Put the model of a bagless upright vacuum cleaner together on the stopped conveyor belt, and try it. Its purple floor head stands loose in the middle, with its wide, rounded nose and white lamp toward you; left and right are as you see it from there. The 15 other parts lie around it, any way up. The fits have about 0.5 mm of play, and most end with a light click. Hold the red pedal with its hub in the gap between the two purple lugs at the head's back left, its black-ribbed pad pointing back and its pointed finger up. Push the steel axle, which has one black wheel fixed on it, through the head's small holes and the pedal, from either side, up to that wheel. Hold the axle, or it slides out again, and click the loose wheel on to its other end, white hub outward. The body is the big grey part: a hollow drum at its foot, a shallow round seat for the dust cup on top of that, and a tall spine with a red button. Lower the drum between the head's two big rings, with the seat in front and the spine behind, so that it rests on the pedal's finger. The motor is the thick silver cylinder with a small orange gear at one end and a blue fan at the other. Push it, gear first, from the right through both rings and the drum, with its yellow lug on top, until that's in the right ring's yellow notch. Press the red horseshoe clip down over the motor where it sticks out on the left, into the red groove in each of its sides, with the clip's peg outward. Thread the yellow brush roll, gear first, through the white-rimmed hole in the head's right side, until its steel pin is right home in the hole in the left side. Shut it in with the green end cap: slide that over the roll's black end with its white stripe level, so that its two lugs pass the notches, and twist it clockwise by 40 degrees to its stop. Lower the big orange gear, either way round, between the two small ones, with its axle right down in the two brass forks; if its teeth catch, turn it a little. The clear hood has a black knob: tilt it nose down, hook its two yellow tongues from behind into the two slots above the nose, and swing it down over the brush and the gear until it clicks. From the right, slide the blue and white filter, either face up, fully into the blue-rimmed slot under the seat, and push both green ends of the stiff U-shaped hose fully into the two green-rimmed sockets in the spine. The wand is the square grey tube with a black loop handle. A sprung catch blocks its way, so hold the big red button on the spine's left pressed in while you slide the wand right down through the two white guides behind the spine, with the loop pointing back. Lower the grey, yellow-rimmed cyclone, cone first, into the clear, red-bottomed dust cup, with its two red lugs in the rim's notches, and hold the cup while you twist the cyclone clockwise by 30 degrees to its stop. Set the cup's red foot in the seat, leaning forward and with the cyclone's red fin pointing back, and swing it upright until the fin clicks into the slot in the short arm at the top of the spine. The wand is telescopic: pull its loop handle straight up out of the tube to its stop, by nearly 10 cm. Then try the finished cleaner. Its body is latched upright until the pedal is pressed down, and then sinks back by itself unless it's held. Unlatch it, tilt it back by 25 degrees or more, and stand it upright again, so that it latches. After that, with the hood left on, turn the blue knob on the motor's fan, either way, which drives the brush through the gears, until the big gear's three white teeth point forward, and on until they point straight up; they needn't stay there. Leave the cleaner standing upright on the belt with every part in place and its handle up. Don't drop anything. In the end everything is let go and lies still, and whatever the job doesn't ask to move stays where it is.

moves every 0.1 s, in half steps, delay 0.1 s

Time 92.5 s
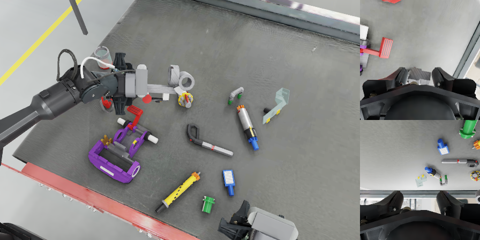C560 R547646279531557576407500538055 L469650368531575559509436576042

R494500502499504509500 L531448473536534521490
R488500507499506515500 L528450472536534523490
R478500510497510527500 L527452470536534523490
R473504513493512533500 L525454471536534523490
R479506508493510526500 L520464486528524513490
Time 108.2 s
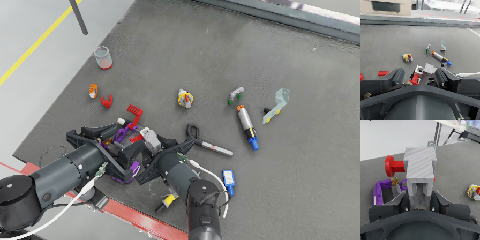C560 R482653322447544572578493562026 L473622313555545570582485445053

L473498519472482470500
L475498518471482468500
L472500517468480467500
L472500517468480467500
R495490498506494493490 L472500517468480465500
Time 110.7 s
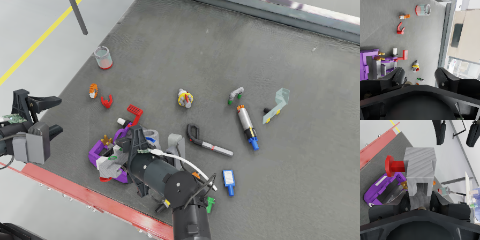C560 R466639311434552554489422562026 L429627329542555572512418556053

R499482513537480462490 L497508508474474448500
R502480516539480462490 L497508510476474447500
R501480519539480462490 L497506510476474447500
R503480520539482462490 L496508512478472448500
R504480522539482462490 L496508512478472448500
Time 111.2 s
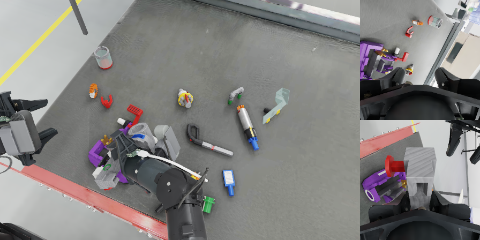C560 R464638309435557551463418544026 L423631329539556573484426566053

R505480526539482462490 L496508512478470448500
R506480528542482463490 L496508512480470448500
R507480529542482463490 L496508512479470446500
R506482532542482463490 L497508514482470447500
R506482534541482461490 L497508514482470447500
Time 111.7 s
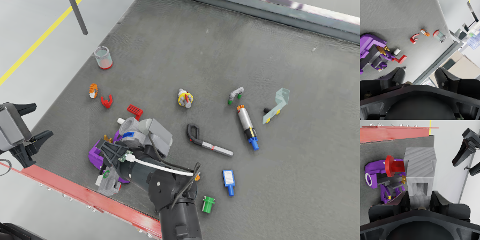C560 R463638308439562548438424520026 L417635329536558573454443568053

R506482534539482462490 L495510515482468447500
R508484538540482464490 L495510515482468447500
R509486540540482464490 L494510517484466446500
R507488542540480464490 L494510517484466446500
R508486544541480461490 L492510518486466447500
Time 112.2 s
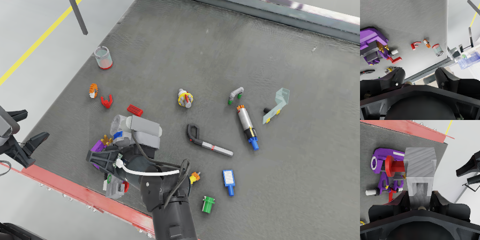C560 R464637307445569547420441492026 L410641329532559574426467559053

R509486546540482464490 L494510517487468449500
R507484547537486469490 L496508519489470453500
R507484547533488475490 L499504520493474458500
R504482545528494483490 L505496519498480467500
R505482547528496485490 L506494521499482470500
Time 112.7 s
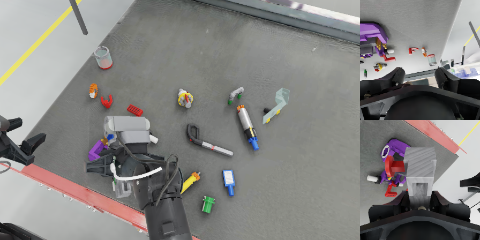C560 R465638307450574546413458474026 L406646328530561574414485548053

R505480547530494484490 L506494521499484470500
R505480547532492482490 L504498522498484471500
R503480548532494482490 L506496521498484473500
R504482550533488475490 L508492521502488478500
R505482554537484469490 L512488521503490480500
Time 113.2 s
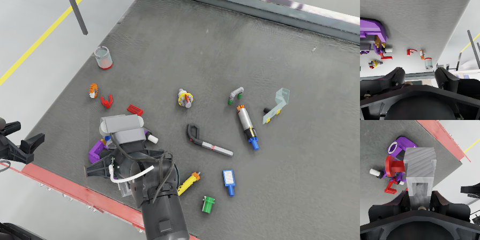C560 R465639308454576546412469464026 L404648328529561573409494541053

R505480552534488476490 L513486523504494483500
R503478548529496487490 L513486523504494483500
R500476545526502495490 L515484522505496485500
R500474545525504499490 L512488521506496487500
R498474546523504500490 L508490516503498490500
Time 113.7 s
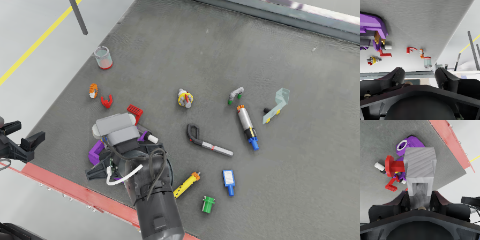C560 R466640309459579546413481455026 L405647329530559575408498539053

R498474546523504500490 L506492511502498495500
R499474543524504502490 L504496505
R499478537520504503490 L501496502
R500480528516504503490
R501486519510504503490
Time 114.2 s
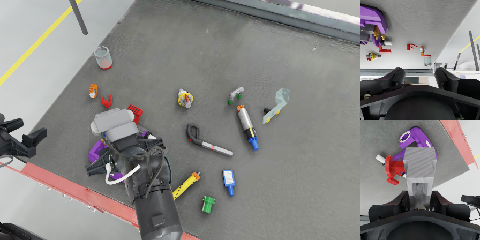C560 R466638313459576551413485454026 L406646331531558576407501537053

R500490511507502502490
R500494506
R500496504
hold
hold
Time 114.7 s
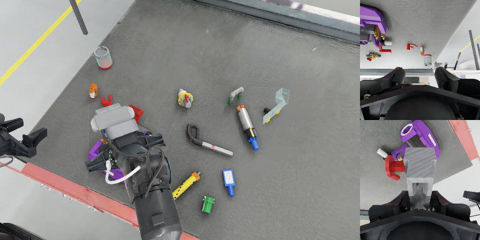C560 R466637315459573554412486454026 L406646331531558576407500538053

R503500503506492487490
R505502507510484475490
R506504511514476465490
R508506510515474460490
R510510509514474458490
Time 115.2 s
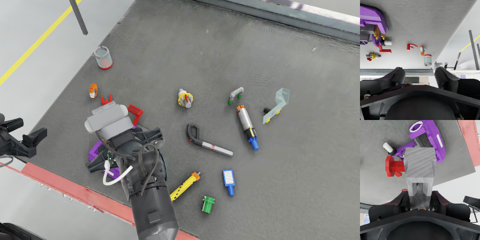C560 R466637317464575556417502444026 L406646331531558576407500538053

R511508511513474456490
R513508512513474456490
R514506514513474456490
R516506515511474455490
R517506517511476455490
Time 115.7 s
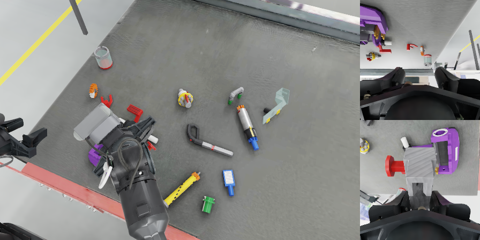C560 R467638320474578558434529431026 L406646331531558576407500538053

R517506517511476455490
R517506517513476455490
R517504517510476453490
R518502519509476452490
R520502520509476452490
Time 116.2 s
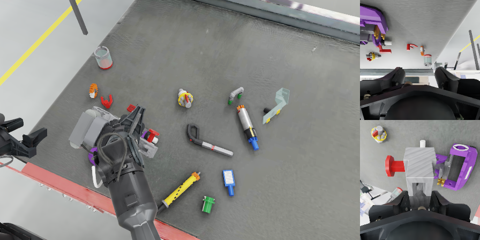C560 R468640324485579559459550424026 L406646331531558576407500538053

R522502519509478452490
R522500519509478452490
R523498521509478450490
R523496521508478448490
R526496522510480447490
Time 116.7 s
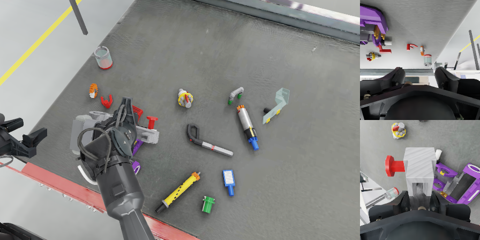C560 R469641329496578562490562422026 L406646331531558576407500538053

R525494521508482448490
R526494522508482448490
R527490520508482448490
R527488520506484448490
R529486519507486450490
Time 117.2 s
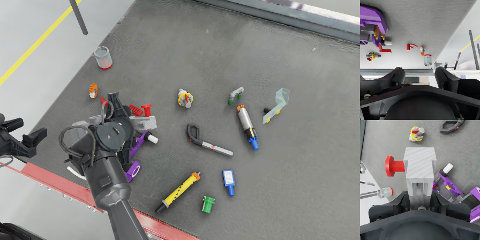C560 R469643334507575566521563425026 L406646331531558576407500538053

R528484517508486452490
R529484515506488453490
R529482515506490455490
R529480515507492457490
R530478512507494457490
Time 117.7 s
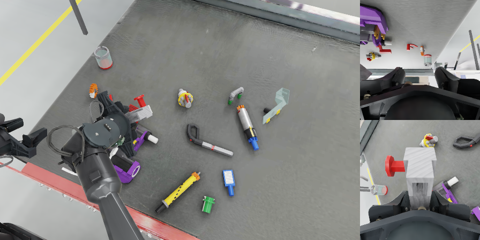C560 R468645338514572568543558430026 L406646331531558576407500538053

R530478512505494457490
R531476509505496457490
R531474509506496459490
R533472509507496461490
R533470509507498461490
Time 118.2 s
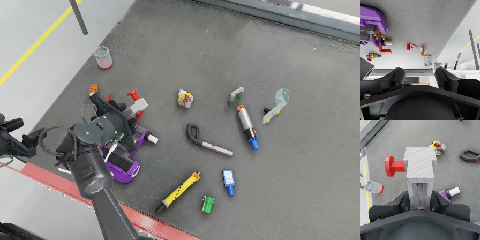C560 R467646341521568570559549436026 L406646331531558576407500538053

R533470509506498459490
R533468507506498459490
R532468505507498461490
R534466504507500463490
R536464504508502465490
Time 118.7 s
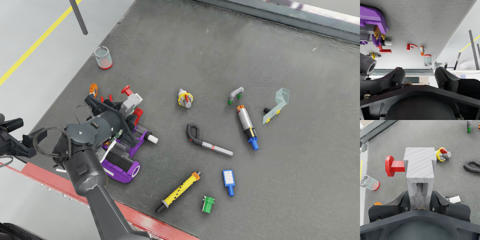C560 R466648344525564573572537442026 L406646331531558576407500538053

R536464504508502465490
R536462504508504465490
R536462504508504465490
R537460501508504465490
R537460501508504465490
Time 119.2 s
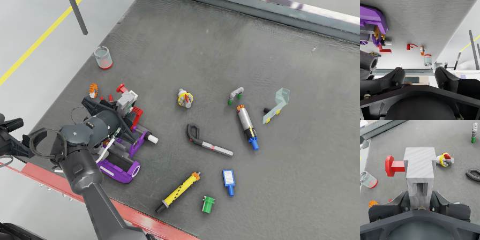C560 R465649346529561574579528446026 L406646331531558576407500538053

R537458501508504465490
R537458501508504465490
R537458501508504465490
R539458500508506465490
R537456501510506464490
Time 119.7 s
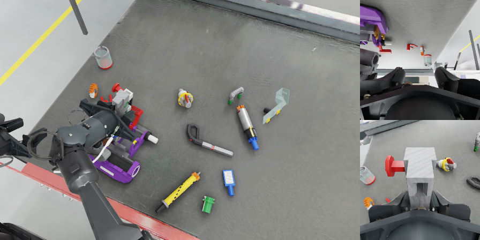C560 R463651348532558575585519450026 L406646331531558576407500538053

R537456501510506464490
R537456501510506464490
R539454500511506466490
R540452500511506468490
R542448497511508472490
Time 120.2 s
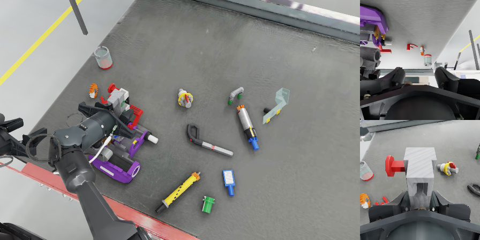C560 R462653350534554577588510454026 L406646331531558576407500538053

R543446494510510477490
R542446493509510479490
R542446493512512481490
R542444493512512481490
R538448494511510483490
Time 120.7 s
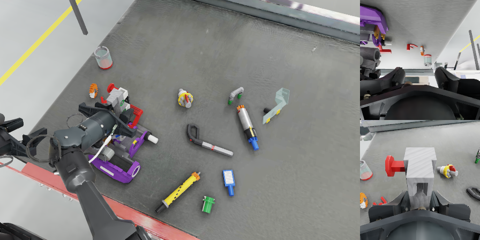C560 R463652350536552577589506455026 L406646331531558576407500538053

R532456494508508488490
R520468497507506491490
R513484499504504494490
R506498500
hold
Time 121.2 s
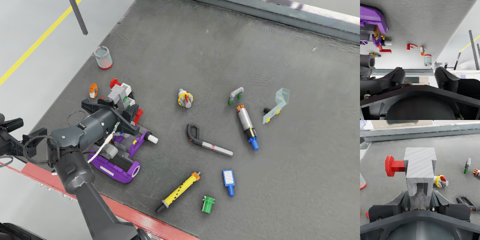C560 R467646349542546578587503451026 L406646331531558576407500538053

hold
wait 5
R499512498496500500490
R499522498494500500490
R499526498491500499490
R499526498491500499490
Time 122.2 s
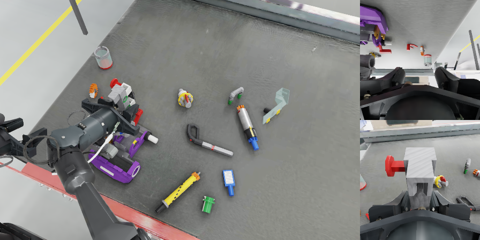C560 R467646349542547578587503451026 L406646331531558576407500538053

R497528497491502499490
R499530496492502501490
R499532496492502501490
R499530496492502501490
R499528496492502501490
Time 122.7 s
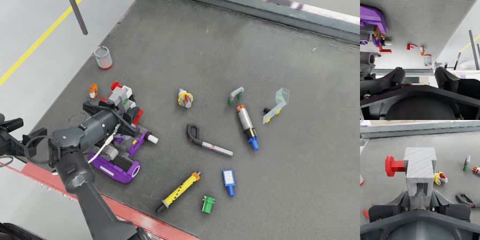C560 R467649349543548576587501451026 L406646331531558576407500538053

R499524498492502501490
R501520497494502500490
R499514498
R499510498
R499510498
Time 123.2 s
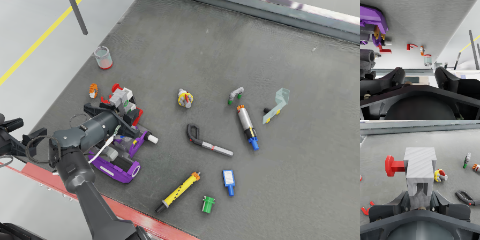C560 R467651348543550575587500450026 L406646331531558576407500538053

R499508498
R498504501
hold
hold
hold
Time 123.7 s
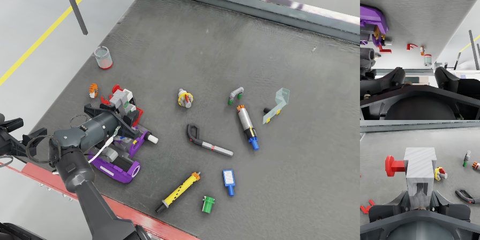C560 R467652348543551574587500450026 L406646331531558576407500538053

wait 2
R500506500
R503512501
R503514501
R500514500
R500510500
R499506503
R499506503
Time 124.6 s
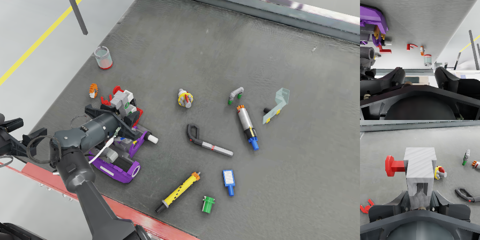C560 R467653348544552574586500449026 L406646331531558576407500538053

R499506503
R499506503
hold
hold
hold
hold
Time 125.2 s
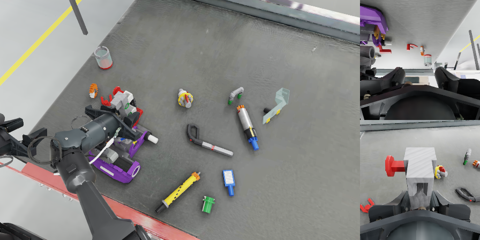C560 R467654348543551574586500450026 L406646331531558576407500538053

hold
R502506499
R503512501
R503510501
R503508501
R503508501
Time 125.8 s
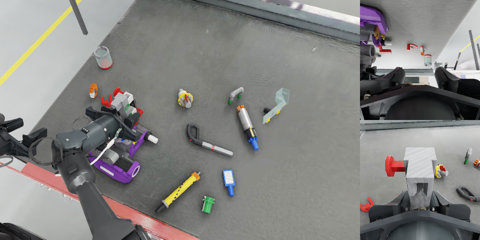C560 R466656348543551574587500450026 L406646331531558576407500538053

R504512500
R504514500
R504512500
R504512500
R503514501
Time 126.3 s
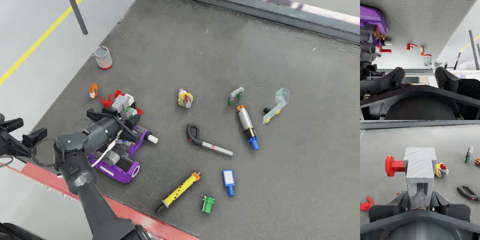C560 R467658348543551574587500450026 L406646331531558576407500538053

R503516501
R503518501
R503518501
R504516499
R504516499
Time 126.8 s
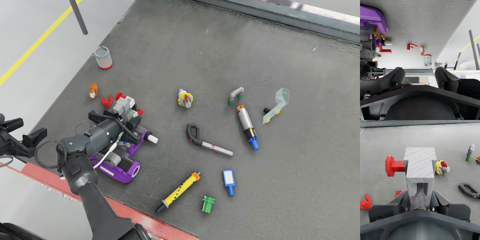C560 R467661348543551575587500450026 L406646331531558576407500538053

R504516499
R504514499
R504516499
R504518499
R504516499
